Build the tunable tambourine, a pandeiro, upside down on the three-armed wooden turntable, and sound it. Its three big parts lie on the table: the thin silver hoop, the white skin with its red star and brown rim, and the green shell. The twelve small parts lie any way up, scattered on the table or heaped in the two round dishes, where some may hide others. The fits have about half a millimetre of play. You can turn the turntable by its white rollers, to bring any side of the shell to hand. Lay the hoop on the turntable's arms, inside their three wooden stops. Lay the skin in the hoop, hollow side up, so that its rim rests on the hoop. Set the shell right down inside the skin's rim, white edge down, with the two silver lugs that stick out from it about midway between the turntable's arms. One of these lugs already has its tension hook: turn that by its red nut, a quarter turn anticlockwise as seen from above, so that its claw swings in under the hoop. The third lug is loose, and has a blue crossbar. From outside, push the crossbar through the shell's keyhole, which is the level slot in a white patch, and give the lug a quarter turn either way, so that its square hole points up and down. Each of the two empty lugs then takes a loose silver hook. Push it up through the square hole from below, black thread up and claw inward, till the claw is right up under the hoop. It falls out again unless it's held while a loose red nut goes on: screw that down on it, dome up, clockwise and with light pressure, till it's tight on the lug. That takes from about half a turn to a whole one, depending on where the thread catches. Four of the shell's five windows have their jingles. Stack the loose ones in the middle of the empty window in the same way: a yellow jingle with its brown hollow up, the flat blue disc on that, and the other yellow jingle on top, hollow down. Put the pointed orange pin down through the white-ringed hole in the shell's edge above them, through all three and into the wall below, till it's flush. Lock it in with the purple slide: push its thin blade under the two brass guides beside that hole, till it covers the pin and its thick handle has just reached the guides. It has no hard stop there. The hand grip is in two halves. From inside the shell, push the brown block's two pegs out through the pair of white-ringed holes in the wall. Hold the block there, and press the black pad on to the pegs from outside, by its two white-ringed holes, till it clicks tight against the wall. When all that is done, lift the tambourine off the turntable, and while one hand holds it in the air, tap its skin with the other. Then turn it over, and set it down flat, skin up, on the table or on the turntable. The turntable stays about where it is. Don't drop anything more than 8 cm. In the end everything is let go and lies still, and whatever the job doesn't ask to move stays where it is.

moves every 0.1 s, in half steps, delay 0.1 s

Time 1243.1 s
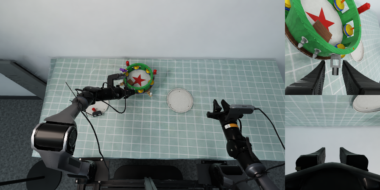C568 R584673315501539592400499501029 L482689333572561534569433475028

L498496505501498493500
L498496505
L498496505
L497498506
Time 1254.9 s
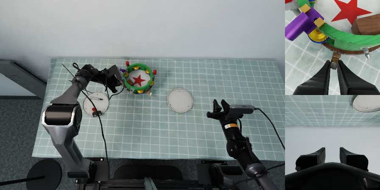C568 R584673315501539592400499501029 L464699350546585524545501411012

L519496453494456506500
L521494459494458506500
L517492465497464506500
L515492473498470505500
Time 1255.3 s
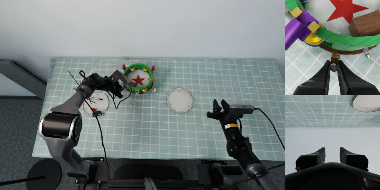C568 R584673315501539592400499501029 L467699342538588530563499423012

L507492484500480504500
L506492490502484503500
L506492490501486502500
L508492489499484503500
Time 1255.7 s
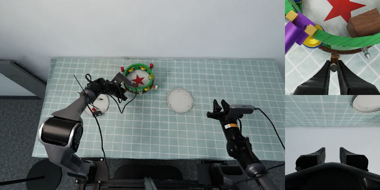C568 R584673315501539592400499501029 L469699339532589533572499431012

L509492488499484503500
L509492488499484503500
L506492490501486502500
L502492495501492502500
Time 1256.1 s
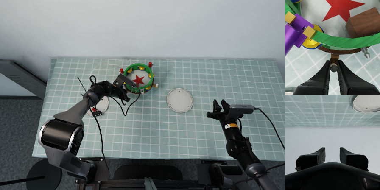C568 R584673315501539592400499501029 L471699336529590533577499437012

L499492498
L498492501
L498492501
L498492501
